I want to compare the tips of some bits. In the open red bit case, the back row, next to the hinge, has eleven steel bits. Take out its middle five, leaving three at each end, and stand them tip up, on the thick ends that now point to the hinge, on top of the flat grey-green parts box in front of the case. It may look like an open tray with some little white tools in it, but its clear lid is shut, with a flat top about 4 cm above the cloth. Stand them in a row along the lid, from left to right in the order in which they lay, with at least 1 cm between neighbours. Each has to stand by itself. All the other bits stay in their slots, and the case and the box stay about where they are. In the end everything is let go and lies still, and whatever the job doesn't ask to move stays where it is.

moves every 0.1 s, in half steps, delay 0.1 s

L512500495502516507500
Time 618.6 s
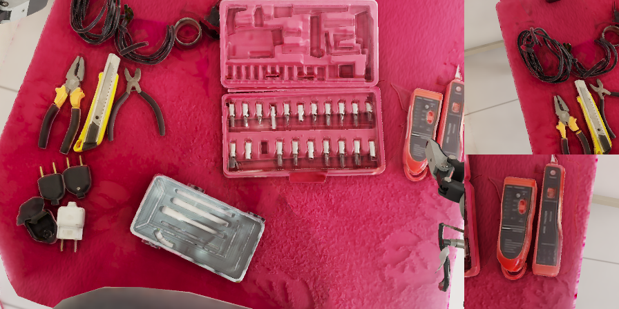C579 R577697293509558581599500489121e555691172 L441663335542561567584502446121e387670235

L526500491507530512500
L540502485508536515500e456456508
L550506479508536515500e451450510
L556516473505534518500
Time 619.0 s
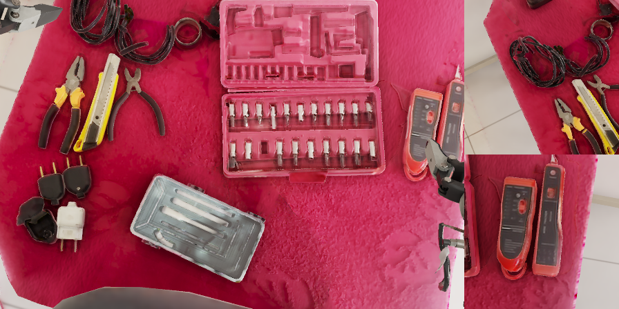C579 R577697293509558581599500489121e555691172 L449662332552561560568513428121e383666237

L565518471504532516500
L552510478505524510500
L551510478505524510500e488476519
L560516474507530512500e488472526
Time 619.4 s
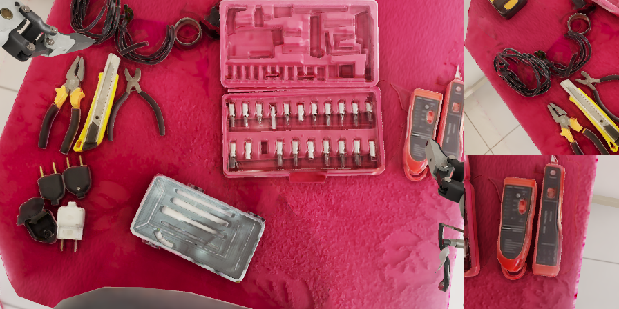C579 R577697293509558581599500489121e555691172 L459665327557564552552520417121e380661240

L549514477505524510500
L548516479505524510500
L558518474507530512500
L548516479503522509500
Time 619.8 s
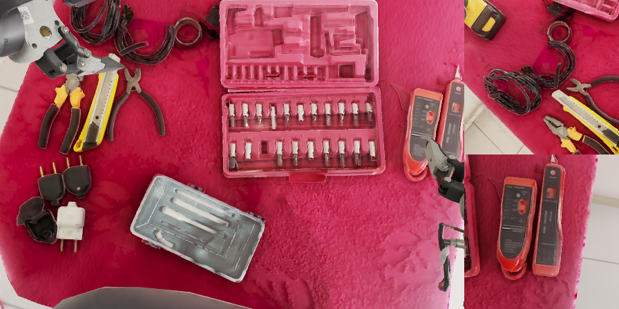C579 R577697293509558581599500489121e555691172 L470669322561567543533528410121e380658245

L548516479503522509500
L558522474507528512500
L549520477503524509500
L549522477503524509500e519498529
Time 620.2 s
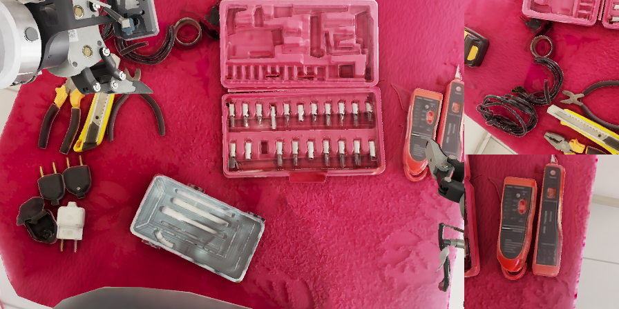C579 R577697293509558581599500489121e555691172 L480672318562570535516533407121e384659251

L555526477505528512500e526498533
L549522477504524507500
L546522478506524508500
L554530474507528512500
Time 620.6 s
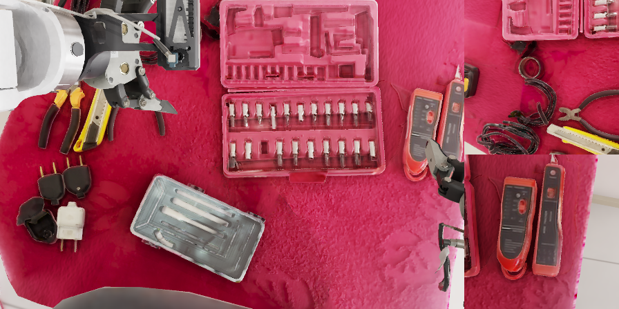C579 R577697293509558581599500489121e555691172 L489677314563573527497537407121e389659256

L546524478503522509500
L548524479503524509500e521488534
L553532476507530512500e526484539
L542530479505524510500
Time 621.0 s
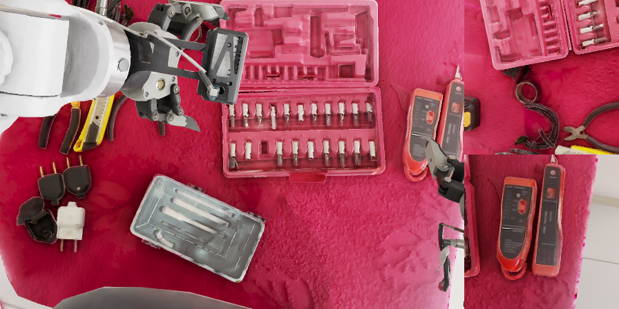C579 R577697293509558581599500489121e555691172 L499683309561577518476539411121e396660262

L542530479503522509500
L549538477505528512500
L544530478503524509500e528480533
L544532480503524509500e525474537
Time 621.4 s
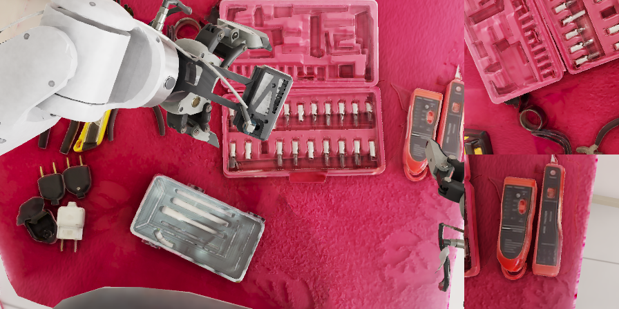C579 R577697293509558581599500489121e555691172 L508689304559581510459539418121e403659267

L541542483509528513500
L537536482505522510500
L537538480503524509500e536482527
L541548481507530512500e537454544
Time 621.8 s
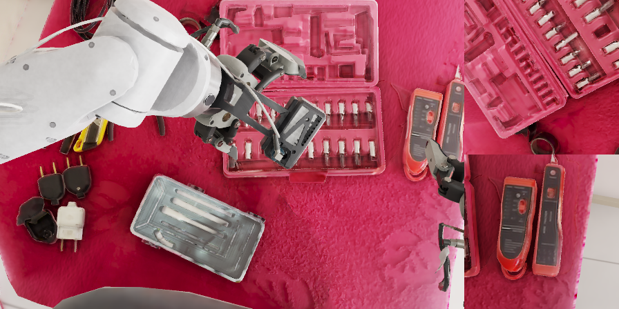C579 R577697293509558581599500489121e555691172 L515696301554584504443540428121e409656272

L532540484505524512500
L524536488507526512500
L526538489508532515500
L514528494507522512500
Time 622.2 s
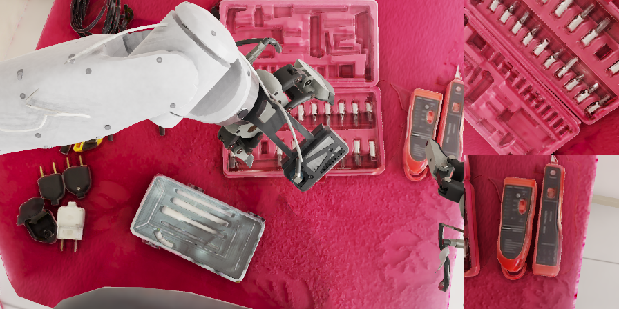C579 R577697293509558581599500489121e555691172 L522704297547588497427537443121e416647280

L509522498507522512500
L509528497507530512500e545430532
L506520500507522511500
L503518505507520511500
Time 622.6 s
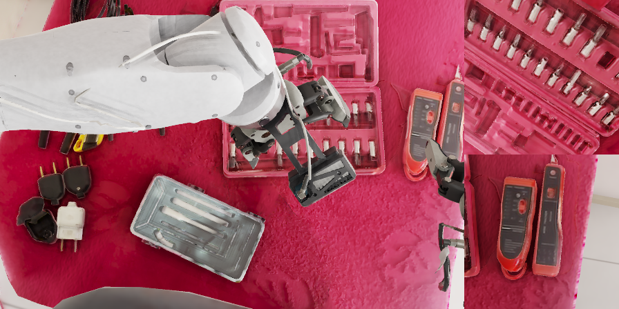C579 R577697293509558581599500489121e555691172 L524709297540592494416533457121e423636285

L507520498507524512500
L505518497507522512500e546454514
L502514501505522510500
L501514504505522510500
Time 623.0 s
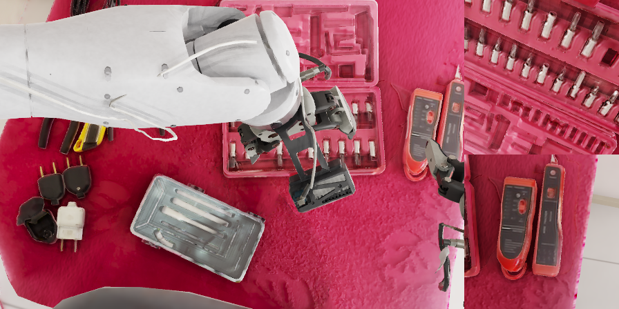C579 R577697293509558581599500489121e555691172 L525712296532594491408529472121e431629288

L502514501505520510500
L502510499506516508500e541456504
L500510500507522511500e552444501
L496512505510532516500
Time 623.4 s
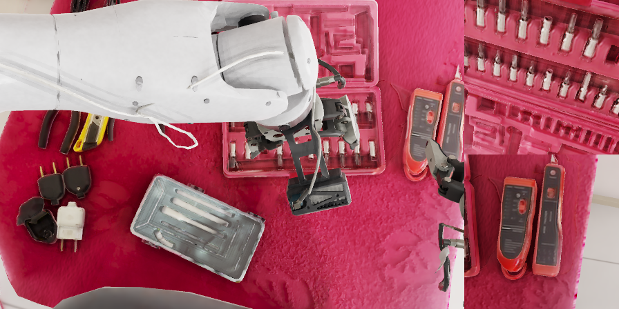C579 R577697293509558581599500489121e555691172 L525714295525596490404524486121e438623288

L498508506507522511500
L501504504503508505500
Le513484498
Le509484498
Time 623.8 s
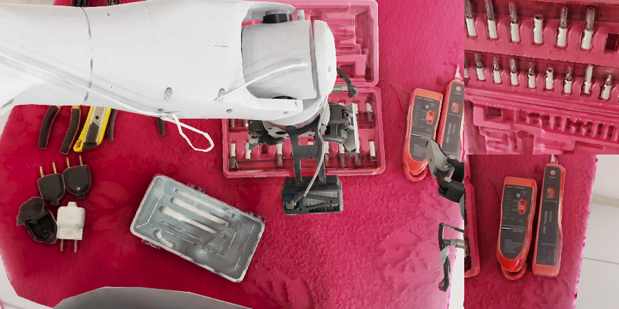C579 R577697293509558581599500489121e555691172 L526715296520597490402520496121e444618288

hold
hold
hold
hold
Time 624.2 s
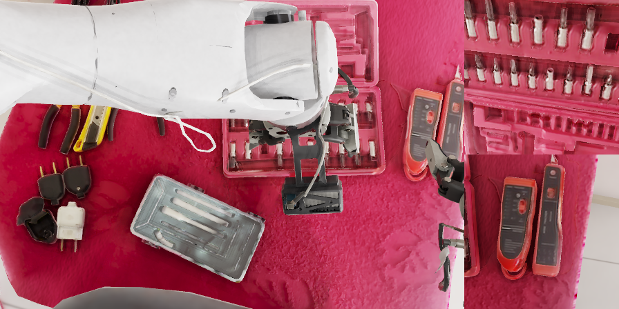C579 R577697293509558581599500489121e555691172 L525715296519598490402519497121e445617288

hold
L508506509502500499460
L516514517507498498460
L521522521509498498460
L525526522507500498460e541494489
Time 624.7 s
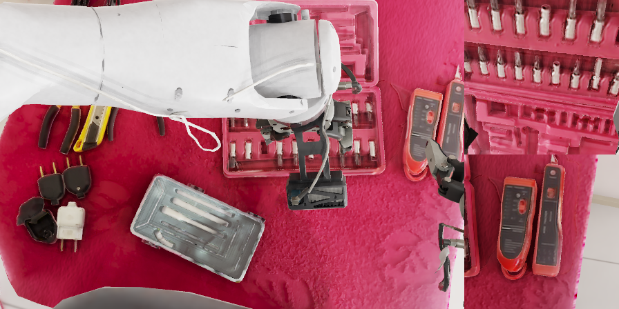C579 R577697293509558581599500489121e555691172 L528717299521598494402520496078e448618287

L524528524507500498460e545490488
L518528530511500499460
L519528527509500498462
L518530518507500498476
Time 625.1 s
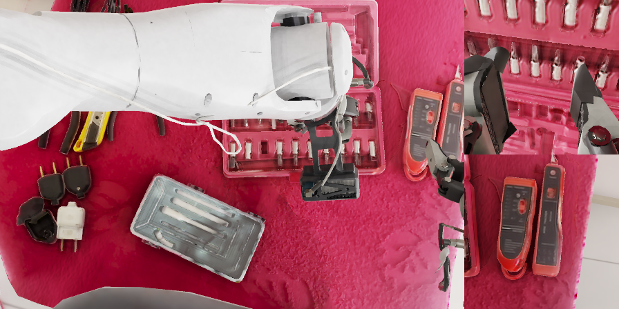C579 R577697293509558581599500489121e555691172 L533722304523597500403523498022e454619285

L510520509504500499489
L507518506504500499500e519498493
L508516509506500500500e521496492
L503514509506500500500
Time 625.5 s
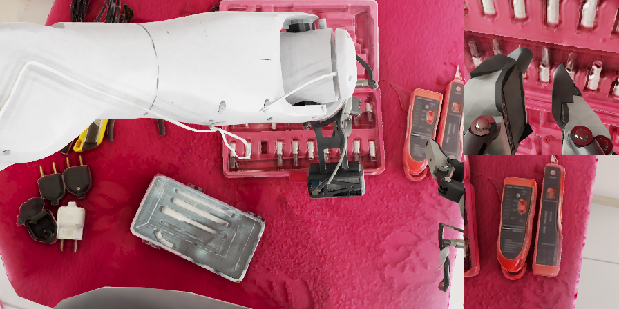C579 R577697293509558581599500489121e555691172 L535726306524597504403524498011e457621284

L504512507504500499500
L501514502504498499500
L503514503
L503512497502500499500
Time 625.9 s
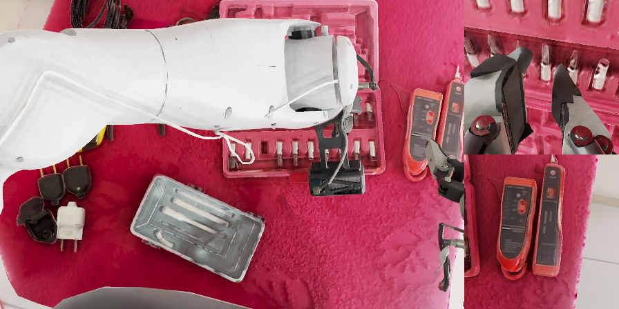C579 R577697293509558581599500489121e555691172 L536729308524597507403525498011e459622283

L504510499505500497500
L502512499507500498500e507498498
L499510498e507494498
L497504497
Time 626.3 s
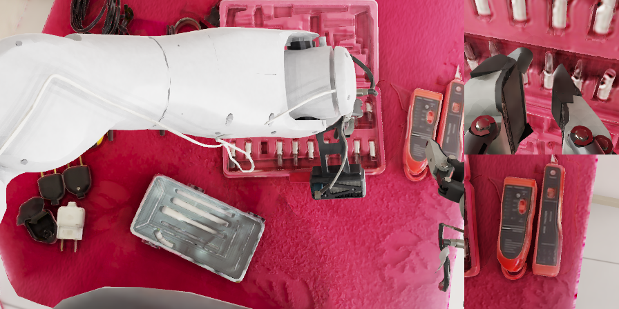C579 R577697293509558581599500489121e555691172 L536730308526596511403526499011e459622283

hold
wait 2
L501504498
L501506498
L501510498
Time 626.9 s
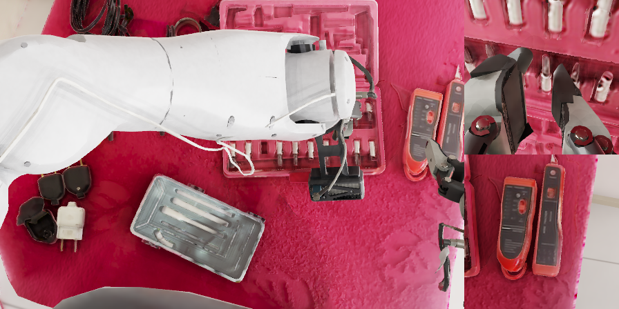C579 R577697293509558581599500489121e555691172 L537731308526596511403526499011e460622283

L498510499
L498510499
L498508499
L500508500
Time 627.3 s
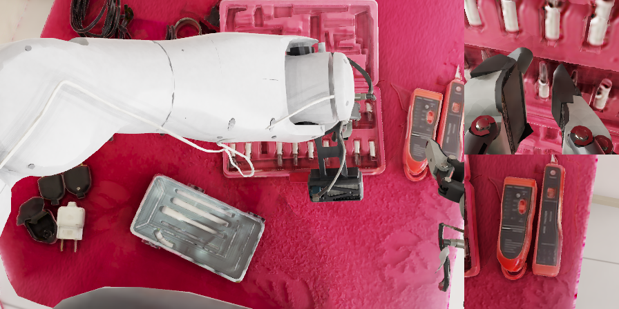C579 R577697293509558581599500489121e555691172 L536732308526596511403526499011e460623282

L500506500
L500506500
L500506500
L498506499
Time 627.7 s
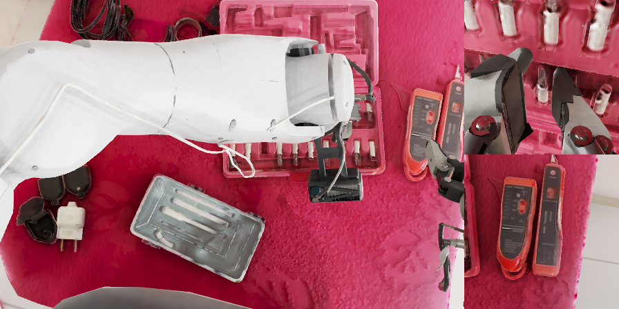C579 R577697293509558581599500489121e555691172 L536733308526596511403526499011e461624282

L498506499
L500506500
L500506500
L501506498
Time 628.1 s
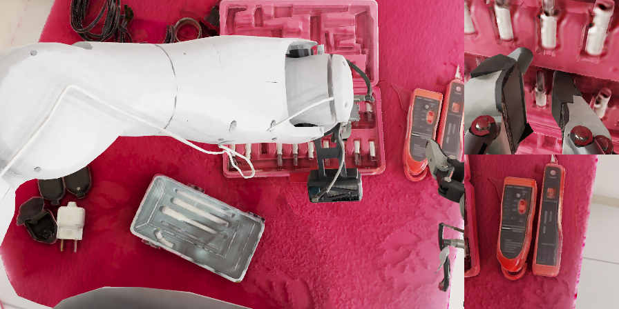C579 R577697293509558581599500489121e555691172 L537734308526596511403526499011e461624282

L499506498
L499506498500502500489
L500500500500500500489
L500500500
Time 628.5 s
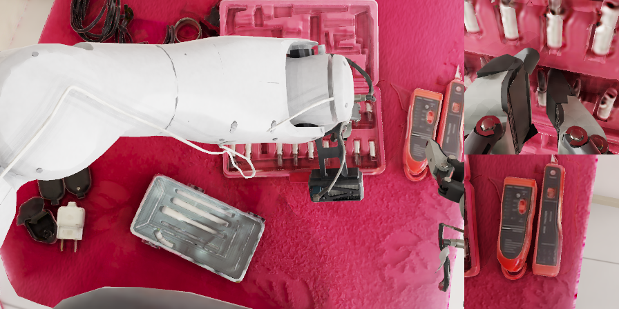C579 R577697293509558581599500489121e555691172 L537734308527596511404527499003e461625282

L500498500
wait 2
L501496498
L501492498
L502486501
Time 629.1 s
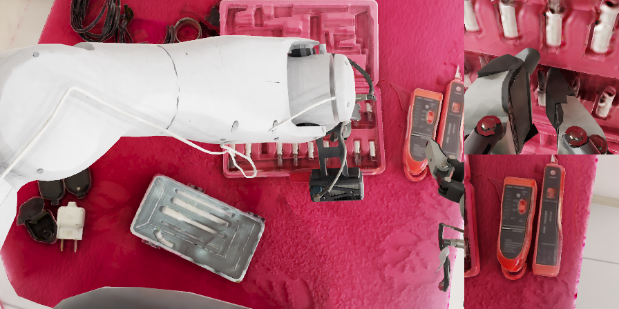C579 R577697293509558581599500489121e555691172 L537733308526596511403526499003e461624282

L499482504
L496472499488494490497
L493466494475488484497
L479460487470484483497
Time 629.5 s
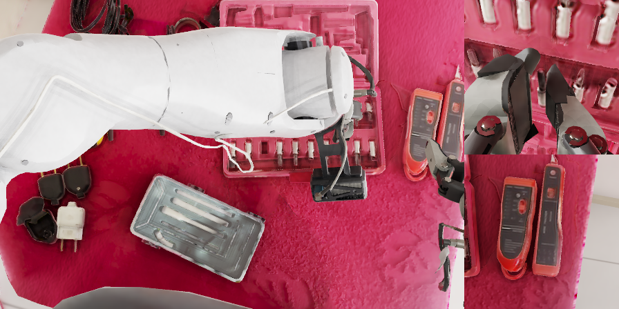C579 R577697293509558581599500489121e555691172 L537729307531595504405531493003e456621284

L472458475470484481497
L461460461470484481497
L455462455470484483497
L469476470481490488497
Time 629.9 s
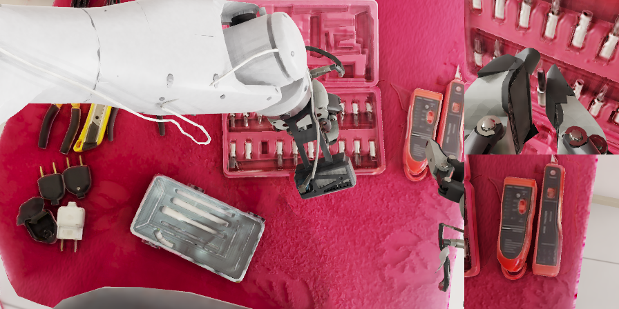C579 R577697293509558581599500489121e555691172 L530721299543589488411539475003e442619288

L467480469481490488497
L461478455475488484497
L465484469480490490497
L467486465480490490497
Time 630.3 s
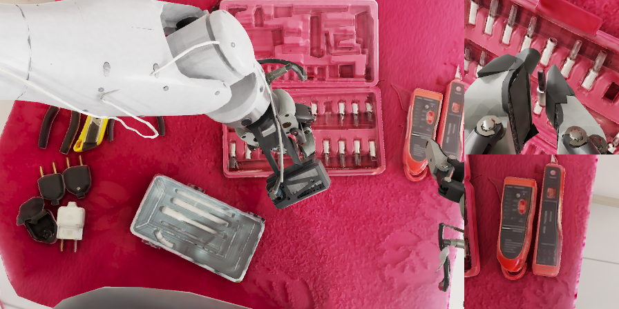C579 R577697293509558581599500489121e555691172 L523717293551583479417542463003e428618289

L460482453475488484497e421518491
L465492464480490490497e436520491
L467492463480490490497
L462486453475488484497
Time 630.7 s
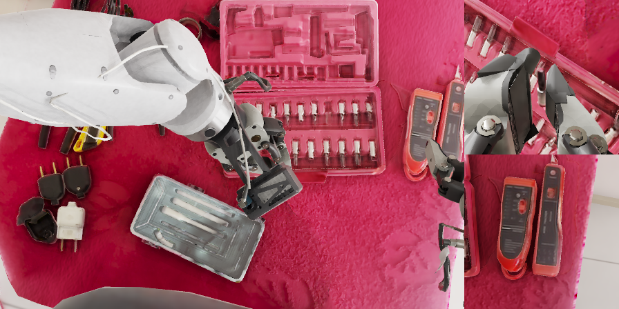C579 R577697293509558581599500489121e555691172 L517714285560575472423543452003e417621287

L463494464480490490497
L461498461480490490497
L460492451474486484497
L461502461478490491497
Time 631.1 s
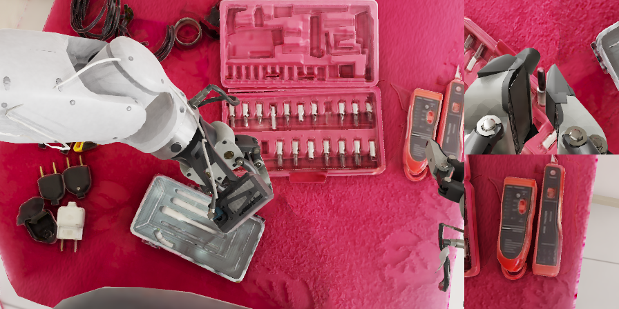C579 R577697293509558581599500489121e555691172 L510712276570563466432542439003e406623284

L469504466478490491497
L471498464475486486497
L474506474482490490497e463524478
L480506477480490490497e471528479
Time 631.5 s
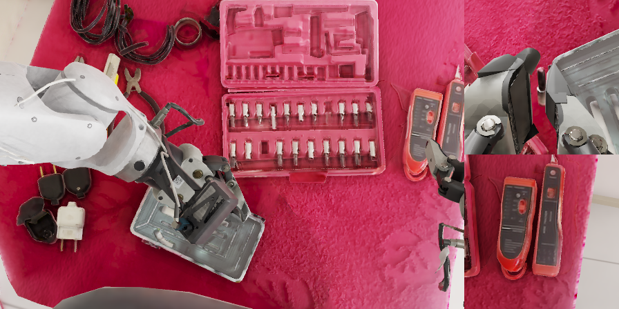C579 R577697293509558581599500489121e555691172 L504713270576553462440536429003e399627280

L484500476475486484497
L482508484482490490497
L486510485481490492497
L489506486478488489497
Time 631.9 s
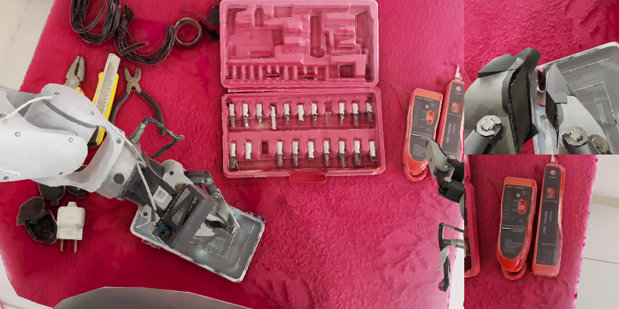C579 R577697293509558581599500489121e555691172 L503712266583540461448531420003e395632277

L488508486480490490497
L489510488482492490497
L492510491482490490497
L493512489481490492497
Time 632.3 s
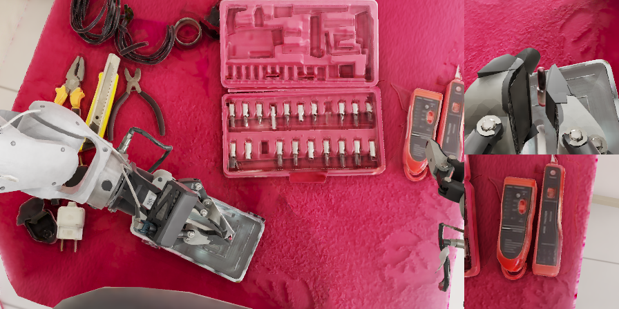C579 R577697293509558581599500489121e555691172 L501713264588528462456523413003e394636275

L495510490485494494497
L498508493480490490497
L502508494473486486497
L500510494482490490497
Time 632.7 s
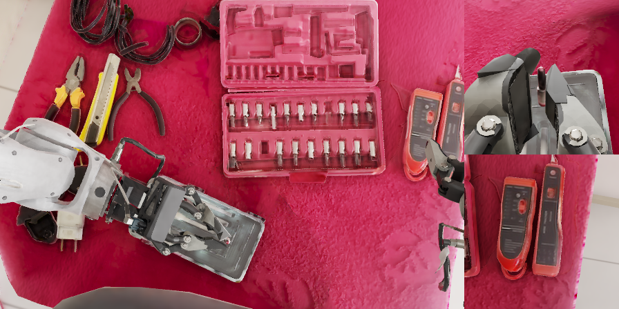C579 R577697293509558581599500489121e555691172 L500714262593515466464512408003e395640274

L499508496495498496497
hold
hold
hold
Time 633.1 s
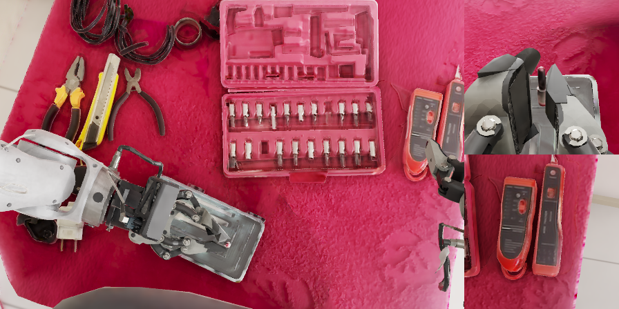C579 R577697293509558581599500489121e555691172 L500715262593513466465511407003e395643273

hold
L500506500493498504497
L500510500483498507497
L500510500486498506497
L500510500495498503497
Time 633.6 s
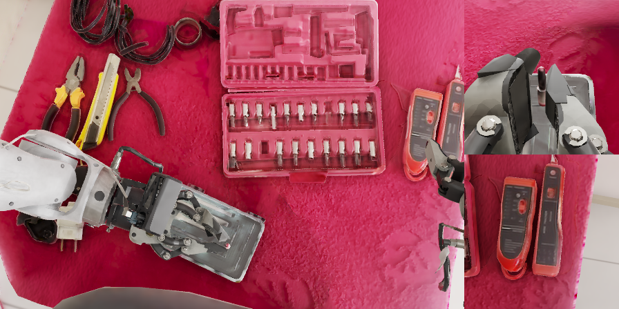C579 R577697293509558581599500489121e555691172 L501716262593513466466503406003e396644273

L500510500
L500508500
L500506500
L500506500
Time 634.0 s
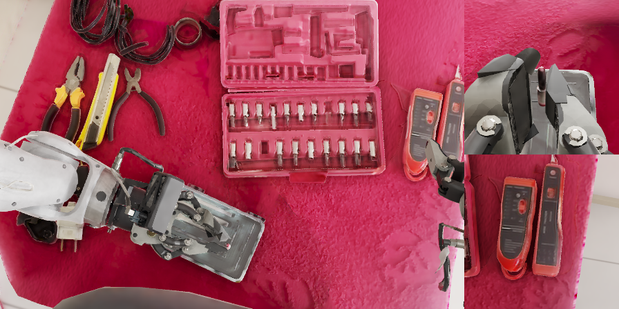C579 R577697293509558581599500489121e555691172 L501717262593513466466502406003e397645273

L500506500
L500506500
L500506500
L500506500
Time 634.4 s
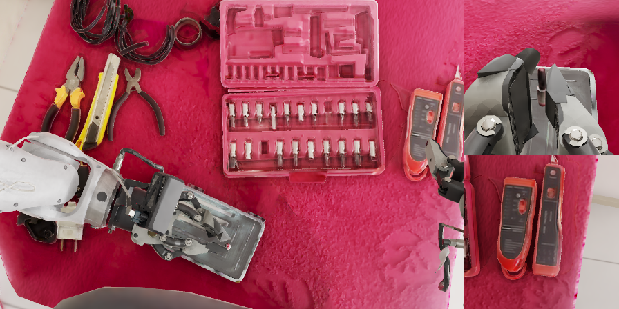C579 R577697293509558581599500489121e555691172 L501718262593513467466502406003e397645273

L498506499
L498506499
L498508499
L500500500
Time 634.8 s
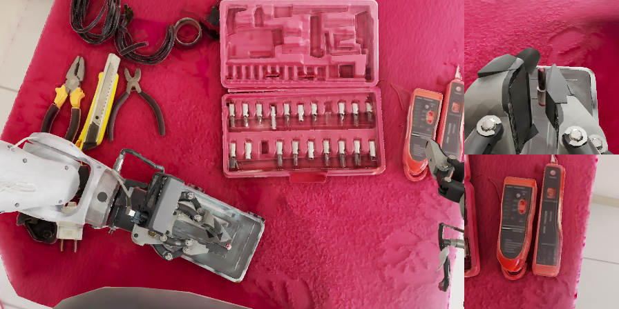C579 R577697293509558581599500489121e555691172 L501718262593512467466502406003e397646273

hold
hold
hold
hold
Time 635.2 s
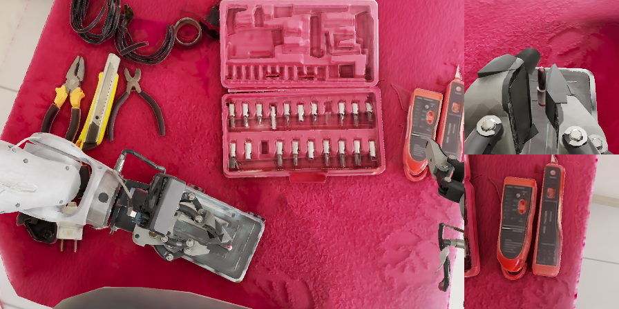C579 R577697293509558581599500489121e555691172 L501718262593513466466502406003e397645273

L499502502500500500514
L499502502500500500508
L500502500500500500505
hold
hold
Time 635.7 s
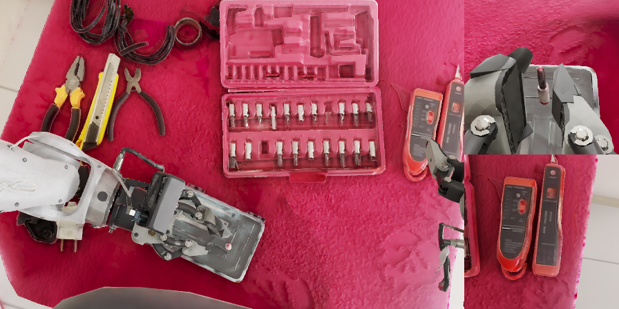C579 R577697293509558581599500489121e555691172 L501719262593513467466502406011e397645273

hold
L489496503
L479492506
L483484516513506506500
L496478520527514514500
L516472536533516516500
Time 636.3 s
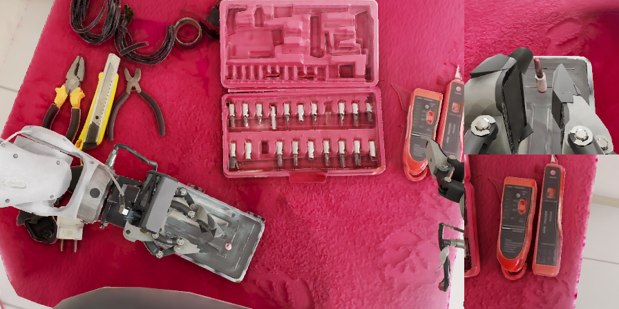C579 R577697293509558581599500489121e555691172 L498717264591521464461508408011e396641274

L526474545533518514500
L538482555533518514500
L547488558535518515500
L551496561535518515500e544484526
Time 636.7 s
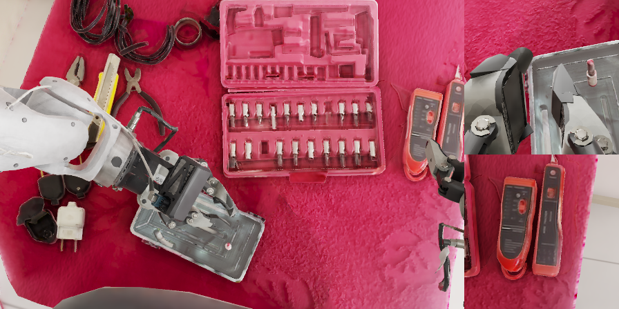C579 R577697293509558581599500489121e555691172 L504715273582541460448523417011e400634279

L551500561533518516500e549490525
L553504560533516514500
L554506558535516515500
L550510557535518517500
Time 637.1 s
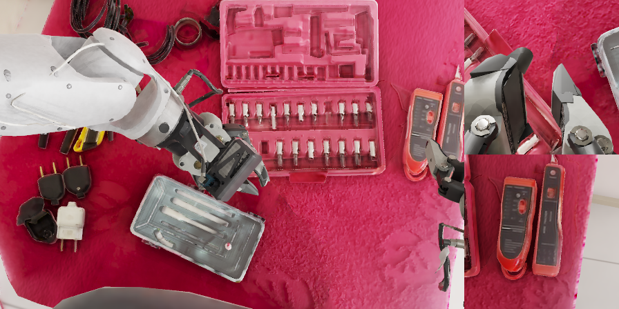C579 R577697293509558581599500489121e555691172 L514717284571559462436533431011e411631284

L552510557533518516500
L552514557533518516500
L548520556533518516500
L541522550535516517500
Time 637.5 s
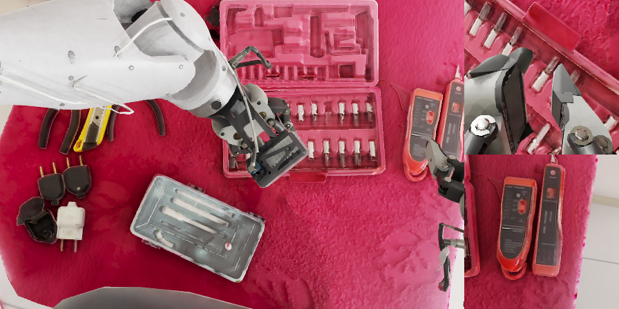C579 R577697293509558581599500489121e555691172 L523721295559575469423539449011e426629287

L535520544533516516500
L520510523520510510500
L515510521520510510500
L512516522527514514500
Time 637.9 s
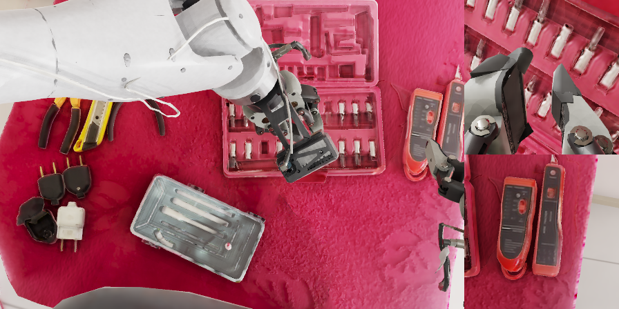C579 R577697293509558581599500489121e555691172 L528724302549585479416539463011e437627288

L514508515520512510500
L511508512518510510500
L505512518521510513500
L509510511520512510500
